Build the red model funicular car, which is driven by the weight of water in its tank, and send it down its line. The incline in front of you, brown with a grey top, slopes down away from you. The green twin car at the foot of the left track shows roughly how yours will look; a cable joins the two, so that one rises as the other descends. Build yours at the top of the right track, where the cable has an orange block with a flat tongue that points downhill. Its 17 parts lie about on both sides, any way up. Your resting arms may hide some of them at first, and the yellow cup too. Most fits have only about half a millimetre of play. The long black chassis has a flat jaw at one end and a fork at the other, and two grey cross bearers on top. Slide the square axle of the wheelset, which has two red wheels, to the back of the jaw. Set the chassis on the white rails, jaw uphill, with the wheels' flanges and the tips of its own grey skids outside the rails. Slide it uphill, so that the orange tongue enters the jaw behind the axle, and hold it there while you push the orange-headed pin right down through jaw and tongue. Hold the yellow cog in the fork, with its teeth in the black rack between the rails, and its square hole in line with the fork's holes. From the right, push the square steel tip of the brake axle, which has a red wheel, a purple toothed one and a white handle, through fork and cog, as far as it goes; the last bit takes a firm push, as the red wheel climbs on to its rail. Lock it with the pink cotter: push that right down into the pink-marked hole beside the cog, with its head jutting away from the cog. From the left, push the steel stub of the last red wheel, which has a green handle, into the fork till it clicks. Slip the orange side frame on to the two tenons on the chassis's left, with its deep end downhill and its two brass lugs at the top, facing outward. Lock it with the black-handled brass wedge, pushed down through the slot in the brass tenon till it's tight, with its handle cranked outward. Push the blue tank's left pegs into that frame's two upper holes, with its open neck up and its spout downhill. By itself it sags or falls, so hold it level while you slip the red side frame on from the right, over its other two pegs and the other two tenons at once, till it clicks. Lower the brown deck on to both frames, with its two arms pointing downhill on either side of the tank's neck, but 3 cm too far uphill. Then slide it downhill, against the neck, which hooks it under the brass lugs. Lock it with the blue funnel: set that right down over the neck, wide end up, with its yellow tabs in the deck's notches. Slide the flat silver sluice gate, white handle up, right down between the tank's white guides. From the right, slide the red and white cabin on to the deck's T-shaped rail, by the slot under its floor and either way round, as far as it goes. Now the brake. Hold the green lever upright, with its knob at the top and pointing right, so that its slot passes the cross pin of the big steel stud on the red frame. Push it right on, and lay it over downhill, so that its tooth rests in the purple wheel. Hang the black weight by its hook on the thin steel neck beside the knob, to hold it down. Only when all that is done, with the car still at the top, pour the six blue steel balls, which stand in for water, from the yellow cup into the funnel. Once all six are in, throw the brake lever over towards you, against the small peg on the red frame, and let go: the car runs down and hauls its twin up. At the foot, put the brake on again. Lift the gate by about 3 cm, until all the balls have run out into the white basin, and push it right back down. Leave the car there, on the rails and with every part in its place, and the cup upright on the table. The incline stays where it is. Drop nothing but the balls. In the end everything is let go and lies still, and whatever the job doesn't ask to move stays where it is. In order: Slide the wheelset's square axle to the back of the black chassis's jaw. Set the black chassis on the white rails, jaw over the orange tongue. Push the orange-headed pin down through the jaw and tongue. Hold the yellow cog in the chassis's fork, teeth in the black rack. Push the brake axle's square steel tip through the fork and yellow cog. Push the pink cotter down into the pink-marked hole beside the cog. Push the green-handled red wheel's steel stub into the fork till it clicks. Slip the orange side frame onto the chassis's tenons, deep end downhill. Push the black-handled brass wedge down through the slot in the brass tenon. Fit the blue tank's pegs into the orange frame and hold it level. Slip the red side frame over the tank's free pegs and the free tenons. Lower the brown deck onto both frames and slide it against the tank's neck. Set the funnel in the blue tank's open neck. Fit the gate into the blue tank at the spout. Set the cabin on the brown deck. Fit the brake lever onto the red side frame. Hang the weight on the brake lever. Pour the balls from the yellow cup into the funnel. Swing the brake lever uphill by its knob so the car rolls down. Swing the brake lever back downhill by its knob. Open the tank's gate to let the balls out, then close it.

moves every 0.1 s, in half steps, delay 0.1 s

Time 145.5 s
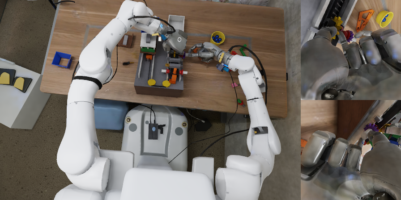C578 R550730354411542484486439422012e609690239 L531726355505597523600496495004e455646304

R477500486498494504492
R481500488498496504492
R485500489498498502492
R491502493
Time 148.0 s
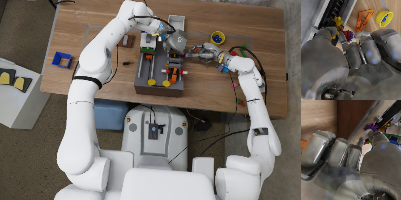C578 R550730354410541486485439423012e610691237 L531726355505597523600496495004e455646304

R494504497
R490504497
R484502496
R479502494498496502492
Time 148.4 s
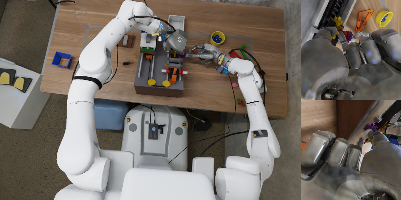C578 R550730354409539488484439423012e609692235 L531726355506597524600495495004e455646304

R475500490498494504492
R471500489500494504492
R469500487500494504492
R464500485500492504492
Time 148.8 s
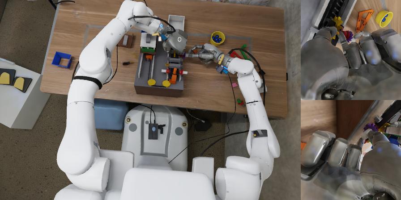C578 R550730354409539488484439423012e609692236 L531726355505597523600496495004e455646304

R460498484499490506492
R460498482499490506492
R460498482499492506492
R460498482499492506492
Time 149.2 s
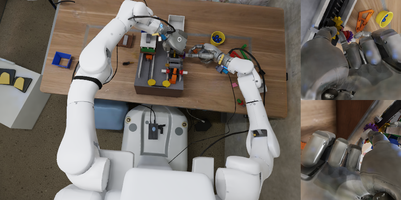C578 R550730354409539488484439423012e609692236 L531726355505597523600496495004e455646304

R460498482499492506492
R462498481499492506492
R462498481499492506492
R460498482499492506492
R460498482499492506492
R462498481499492506492
R462498481499492506492
R462498481499492506492
R462498481499492506492
R462498481499492506492
R462498481499492506492
R500500500500500500492
hold
R504502502
R504502502
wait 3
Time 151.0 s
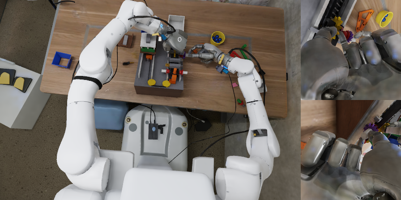C578 R550730354409539487485439422012e609692236 L531726355505597524600496495004e455646304

hold
R502500500
R504500500
R504500500
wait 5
R502500498502504502492
hold
R500500498502504504492
R494500499
R490500501
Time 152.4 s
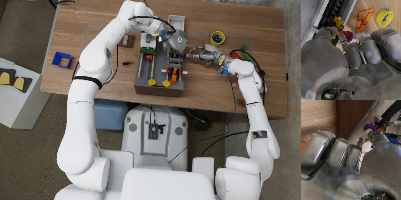C578 R551730354408538490484439422012e609692234 L532726355506597523600495495004e455646303

R484498500
R480498496500496502492
R475496492500494504492
R471496491500494504492
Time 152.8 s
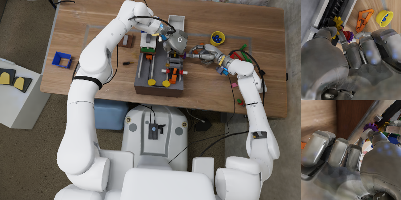C578 R551730354408538490484439422012e609693234 L531726355505597523600496495004e455646303

R469496491500494504492
R465496487501492506492
R460494486501492506492
R458494484501492506492
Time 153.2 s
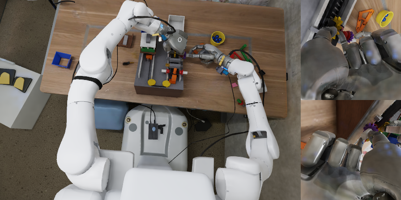C578 R551730354408537490484439422012e609693234 L531726355505597523600496495004e455646303

R460494484501492506492
R460496484501492506492
R462496485499492506492
R462498485499492506492
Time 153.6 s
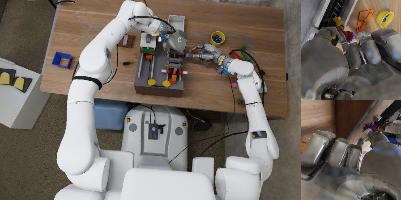C578 R551729354408537490485440422012e609693234 L531726355505597523600496495004e455646303

R464498483498492504492
R464498483498494504492
R464498483498494504492
R464498483501492506492
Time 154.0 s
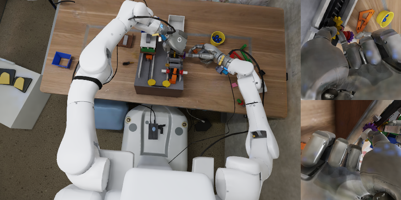C578 R550729354408537490484440422011e609693235 L531726355505597523600496495004e455646303

R464500483501492506492
R464500483499492506492
R464498483498492504492
R464498483498492504492
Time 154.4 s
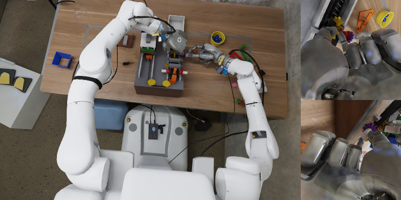C578 R550729354408537490485440421011e609693234 L531726355505597523600496495004e455646303

R464500483498492504492
R473500487498494504492
R479500490 L502498502
R483500492500496502492
R487500493
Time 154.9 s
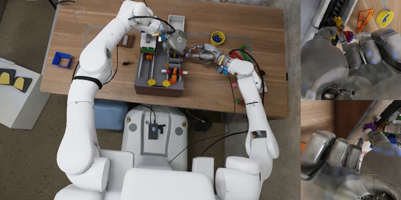C578 R550729354408537489485440422011e609693235 L531726355505597523600496495004e455646303

R491500495500498500492
R498500498 L502496502
R500500498500500500492 L502496502
hold
R496500498
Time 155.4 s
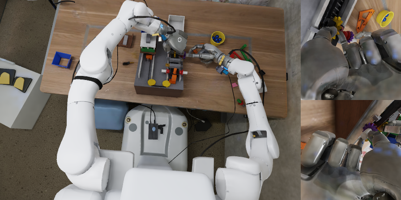C578 R551729354408537489485440421011e609692235 L531726355505597523600496495004e455646303

R496500498
R496500498
R496500498
R496500498
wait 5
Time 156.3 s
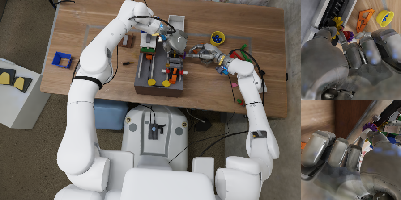C578 R550729354408537489485440421010e609693234 L531726355505597523600496495004e455646303

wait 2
R500504498502502504493
R502504498505502506493
R504506496505504508493 L500498504
R506508495505504508494 L500498504
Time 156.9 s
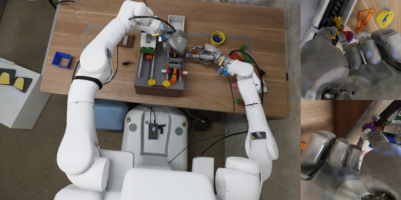C578 R550729354407535491486442420010e608693233 L531726355505597523600496495004e455646303

R504508496499502506494 L500498504
R502508498492502503494 L500498504
R498506500488500501494
R496506500488500499494
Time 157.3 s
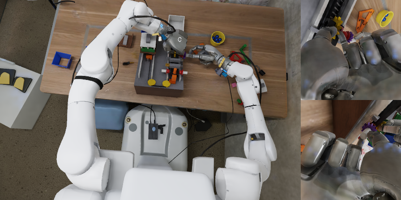C578 R551729354405531492487440421010e607694232 L531726355506597523600495495004e456646303

R494506499502500498494
R494506497516498497494 L500500504e506488501
R491506493520498498494 L500500504e506488501
R491506491520498500494 L498502504
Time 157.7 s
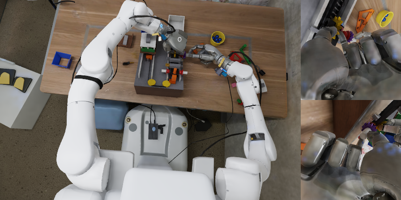C578 R551729354406533494486444418009e607695232 L532726355506597522600495496004e456645304

R491508493502498502495 L498500502
R489508493484498503495
R489508495476498502495 L498498500
R487506493476498502495
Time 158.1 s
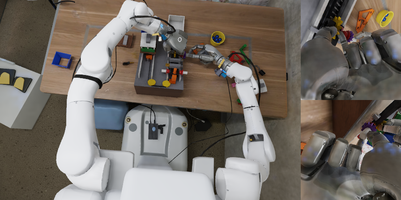C578 R551729354405532494486444419009e607695231 L532726355506597523600495495004e456644304

R485506493490496501495
R483504492502496500495 L500500500
R481504490508496499495 L500500500
R479504488508496501495 L500502502
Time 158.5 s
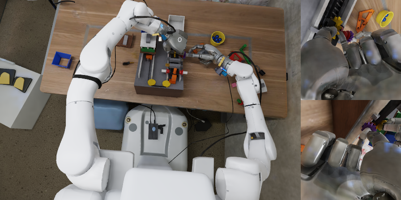C578 R550729354406532493486440421009e607694233 L531726355505597523600496495004e455644304

R481506488 Le508492501
R483506490
R483506490
R483506490
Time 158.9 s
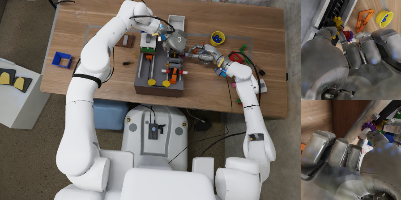C578 R550729354406532494486443419009e607695232 L531726355506597523600495496004e455643304

R483506490
R483506490
R483506490
R483506490
R483506490
R483506490
R483506490
R483506490
R483506490
R487506489500498502495
R491506489504500504495 L502500502
R495506490504500504495
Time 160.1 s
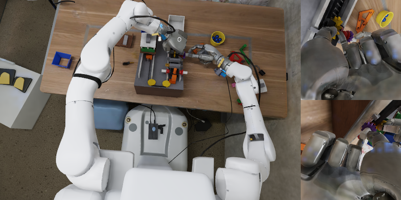C578 R550729354405532495485444418009e607695231 L531726355506597523600495495004e455643304

R499508490504502504495
R501508492504502504495
R505510493504504504495
R506510495
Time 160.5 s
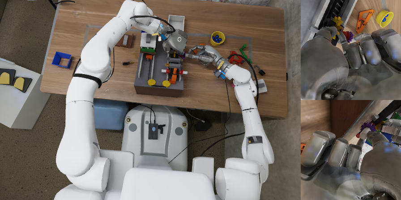C578 R550728353405530498486448416009e606697229 L531726355506597523600495495004e456643304

R504510496
R504510498
R504510498
R504510498
R504510498
R504510498
R504510498
R504510498
R504508498
R504508498
R504510498
R504510498
R504512498 L502498502
R504514498 L502498504
R504516496 L502498504
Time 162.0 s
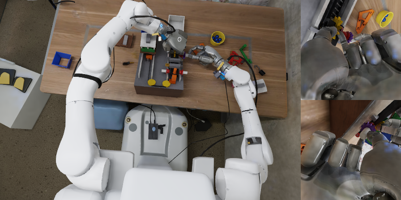C578 R550728353404529499485449415009e605697228 L531726355506597523600495495004e456643304

R502518496500500500495 L502498504
R502518496 L502498504
R500518498 L500498504
R498516498 L500498504
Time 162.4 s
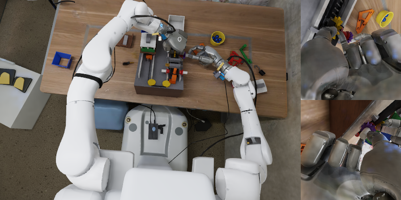C578 R550729353404528500486450415009e605698228 L531726355506597523600495495004e457643304

R496516498 L500498504
R496516496 L500498504
R493514495 L500498504
R491512493 L500498502
R491512491
R489512493 Le504490502
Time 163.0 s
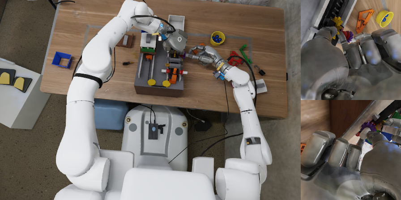C578 R550729354404528500485450415008e605698228 L531726355505597523600496495004e457643304

R489512493 Le508490501
R487512495 L500500504
R485512495
R483510494
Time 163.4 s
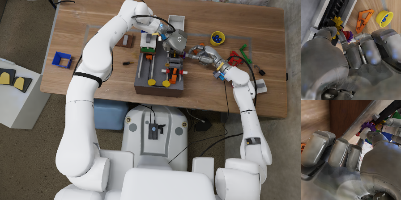C578 R550729354404528501485450415008e605698228 L531726355506597523600495495004e457642304

R481508492496496500495 L502500502
R479506490498494500495
R477506490498494500495
R477506488
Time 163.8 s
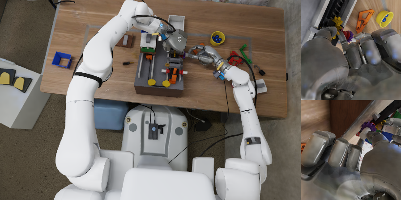C578 R550729354404529500484449415008e605698228 L531726355505597523600496495004e457642304

R479506488
R479506488
R479506488
R479506488
R479506488
R479506488
R479506488
R479506488
R479506488
R479506488
R479506488
R479506488
R485504491
R491504495500498500495
R496502498
R500502500
R498502498500500500519
R498502498500500500519
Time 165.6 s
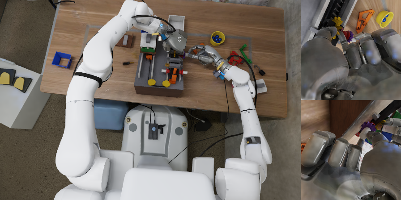C578 R550729354404529500485449415008e605698229 L531726355505597523600496495004e457642304

R498502498500500500513
R504494504
R507492507
R507492507
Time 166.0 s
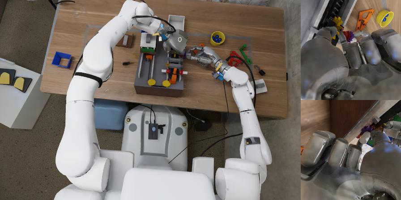C578 R549730353404528499486449415021e604698228 L532726355505597523600496495004e457642304

R507492507
R507496505
R506498503
R504502502
R504504502
R504502502500502500478
R504498502500502500478
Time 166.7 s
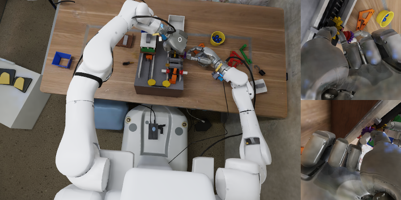C578 R549731353404528499485449415017e604698228 L532726355505597523600496495004e457642304

R504496504500500500490
R504496504500500500490
R504496504502500500490
R504496504
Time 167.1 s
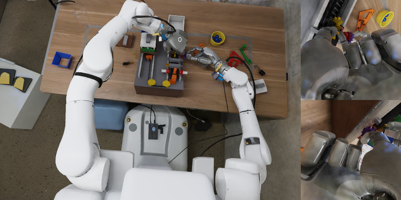C578 R549731353404528499486449415014e604698228 L532726355505597523600496495004e457642304

R504496504
R504496504
R504496504
R504496504
R502498502
R502498502
R502498502
R502498502
R502498502
R502498502
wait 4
R502498502506502499490
R502498502512502499490 L500498502
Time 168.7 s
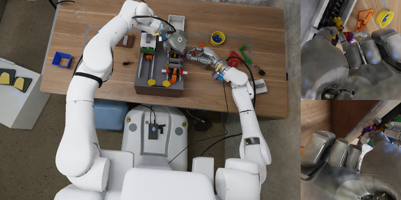C578 R549731353404529500485450414014e604699228 L532726355505597523600496495004e457642304

R502500500514500499490
R502500500514500499490 L500498502
R502502500508500499490
R502504500
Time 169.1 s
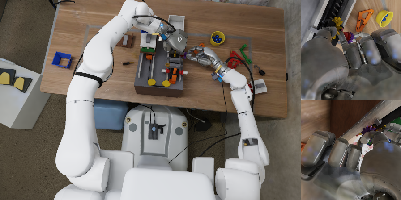C578 R549730353405530502485458411014e603699227 L532726355506597523600495495004e457642304

hold
hold
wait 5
L500498500500496502500
L500498500501494506500
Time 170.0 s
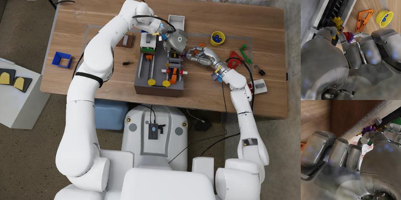C578 R549730353404529502485459410014e602700227 L532726355505597523600496496003e457642304

L502498500501492506500
L502496500501492506500
L502496500500498502500
L500498500500502498500
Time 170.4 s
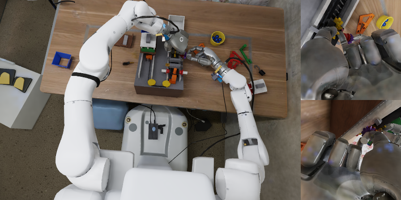C578 R549731353404529502485459410014e602700227 L532726356499597524600501500003e455641304

L500498500498504496500
L500500498498504496500
hold
L500502496
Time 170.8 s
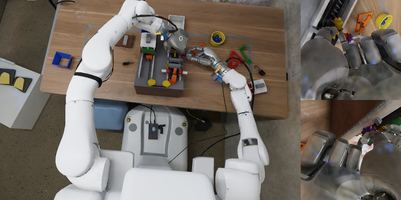C578 R549731353404529502485458410014e602700227 L532726356502597523600498498003e457641304

L500502496
L500502496
L500502496
L500502496
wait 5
R500502502502502500490
R498502502504502500490
R498502502506500499490
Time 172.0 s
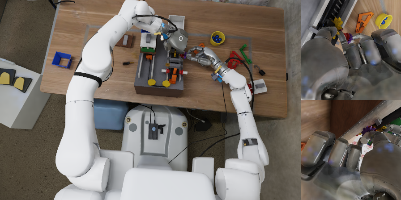C578 R549731353404529503485459410014e602700227 L532726356502597523600498498003e457641304

R498504500506500499490
R496504500
R494502501 L500502498
R494502501
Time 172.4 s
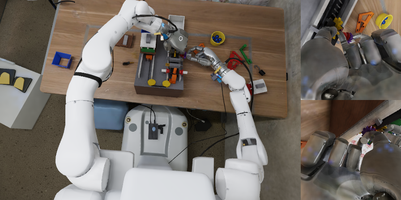C578 R549731353405530504484462409014e602700227 L532726356502597523600498498003e457641304

R492502499
R490502499
R488500499
R486500497 L502498500
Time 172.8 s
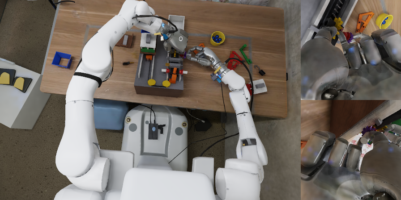C578 R549731353405530504484462409014e601700227 L532726356502597523600498498003e456641304

R484500498
R482500496
R479498494500496502490
R477498492
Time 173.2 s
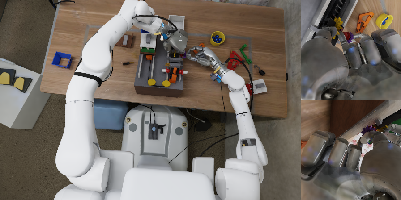C578 R549731354405530505483462409014e601700227 L531726356502597523600498498003e456641304

R475498492 L502500500
R475498492
R477498492
R477498492
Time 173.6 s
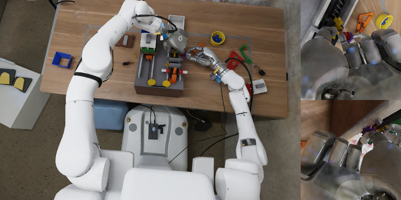C578 R548731354405530505483462409014e601701227 L531726356502597523600498498003e457641304

R477498492
R477498492
R477498492
R477498492
R477498492
R477498492
R477498492
R477498492
R477498492
R477498492
R481498492
R487498491
R491498491 L502502498
R495498492500498500490
R501498494
R504498496500500500490
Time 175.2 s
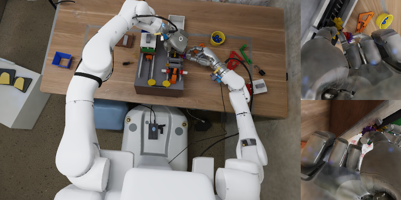C578 R548731353405530505484462409014e601700227 L532726356502597523600498498003e457641304

R502498496
hold
hold
hold
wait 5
